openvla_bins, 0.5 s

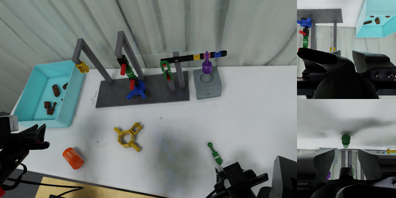R 235 217 605, -15 -42 89, -91 41 4, 42. L -338 89 604, 17 -54 82, -97 7 25, 27. Camera 705, -26 -49 -84

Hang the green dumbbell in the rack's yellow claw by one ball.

126 120 144 128 128 128 125 128 128 128 128 128 128 82
